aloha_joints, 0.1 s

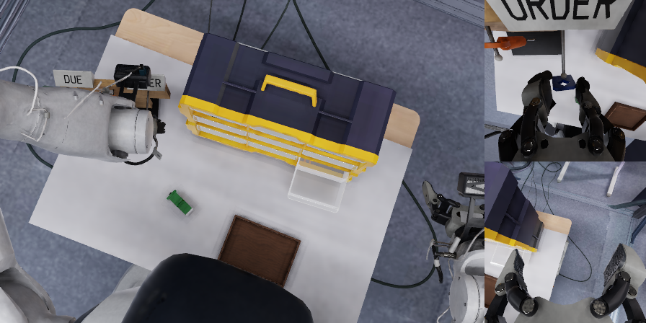R joints -96 -46 102 -118 -42 -4 49, 459 -337 321, 80 23 -56, 28 -96 0, 120. L joints -20 -52 60 -106 -75 34 9, 380 280 167, 25 9 -96, 31 -95 0, 32. Camera 204 -8 1376, 14 5 -99, 36 -93 0
[-0.357, -0.904, 1.050, -1.853, -1.316, 0.600, 0.164, 0.27, -1.679, -0.796, 1.788, -2.067, -0.740, -0.073, 0.847, 1.00]

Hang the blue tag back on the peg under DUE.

[-0.371, -0.855, 1.079, -1.913, -1.296, 0.590, 0.196, 0.00, -1.679, -0.796, 1.788, -2.067, -0.740, -0.073, 0.847, 1.00]
